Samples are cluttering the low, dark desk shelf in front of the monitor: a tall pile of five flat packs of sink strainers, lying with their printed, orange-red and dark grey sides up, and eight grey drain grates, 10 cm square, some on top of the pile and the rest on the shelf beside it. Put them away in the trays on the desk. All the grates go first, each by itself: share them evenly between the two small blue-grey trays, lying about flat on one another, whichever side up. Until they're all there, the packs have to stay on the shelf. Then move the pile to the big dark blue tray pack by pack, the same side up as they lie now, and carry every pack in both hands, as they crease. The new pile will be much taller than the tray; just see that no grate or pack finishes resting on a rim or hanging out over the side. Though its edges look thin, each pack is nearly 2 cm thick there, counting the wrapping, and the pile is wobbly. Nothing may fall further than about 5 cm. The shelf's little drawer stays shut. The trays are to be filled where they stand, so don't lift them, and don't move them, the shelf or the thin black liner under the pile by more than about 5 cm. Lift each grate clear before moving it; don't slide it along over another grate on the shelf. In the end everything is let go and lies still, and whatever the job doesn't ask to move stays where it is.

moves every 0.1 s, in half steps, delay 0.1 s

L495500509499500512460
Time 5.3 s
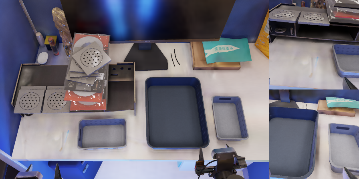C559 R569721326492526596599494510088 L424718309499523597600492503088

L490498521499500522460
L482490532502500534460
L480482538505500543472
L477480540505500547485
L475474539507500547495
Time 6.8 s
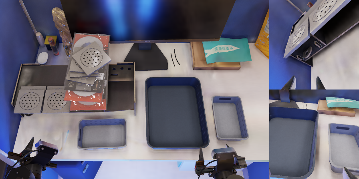C559 R569721326492526596599494510088 L410718334480522596564577496026

L478480538502500549500
L476480537503500547500
L476480537503500547500
L478482536503500545500
L485484522505500531500
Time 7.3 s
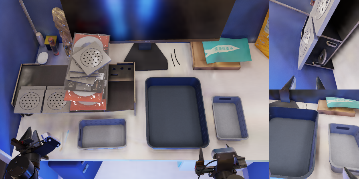C559 R569721326492526596599494510088 L405717343476516596533594493026

L488484519503498527500
L488484521503498525500
L488486521503498525500
L488488517504500521500
L488486515502500518500
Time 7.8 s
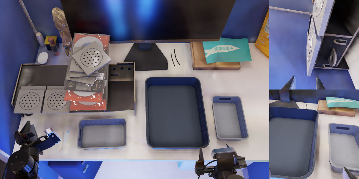C559 R569721326492526596599494510088 L403716347473511596515599493026

L490486513502500518500
L494490513502500518500
L494492513502500516500
L495488507503500510500
L498488504504500504500
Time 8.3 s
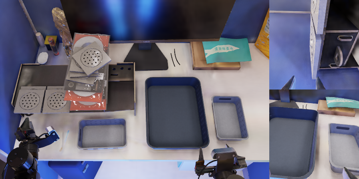C559 R569721326492526596599494510088 L401715350472509596503600492026

L500490502
L500490502
L500490502
L500490500
L500492500
L500494500
hold
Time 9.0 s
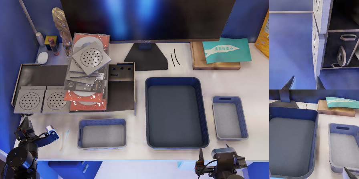C559 R569721326492526596599494510088 L401714350472508596503600493026

hold
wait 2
L497516508504498502500
L494532513508496503500
L494522519506498503500
L494500521
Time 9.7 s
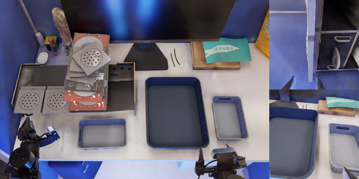C559 R569721326492526596599494510088 L401719352472505596502600495026

L491494523
L494506521
L494508515
L497510512
L497510510
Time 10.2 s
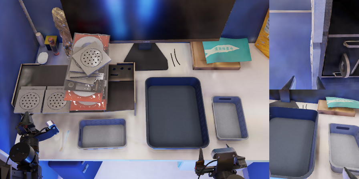C559 R569721326492526596599494510088 L399717357471502596501600498026

L497512510
L497512510
L497510510
L499510510
L499510510
